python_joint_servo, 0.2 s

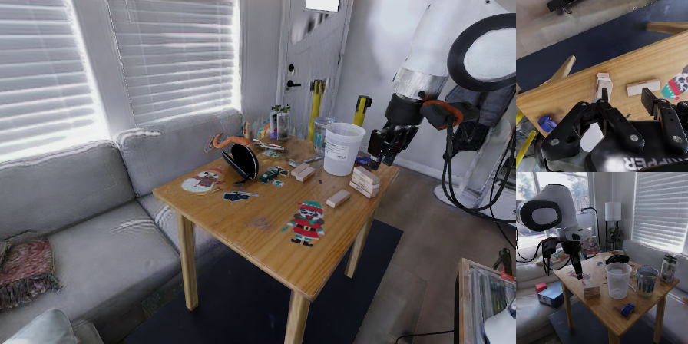R joints -9 -35 3 -146 2 117 19, 392 -37 117, 12 -1 -99, 42 91 4, 52. Camera 336 588 404, 48 -72 -50, -82 -57 2
arm.servo_j([-0.152, -0.618, 0.051, -2.541, 0.033, 2.049, 0.330])
arm.gripper.move(0.052)

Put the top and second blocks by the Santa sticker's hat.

arm.servo_j([-0.194, -0.489, 0.050, -2.405, 0.015, 1.962, 0.386])
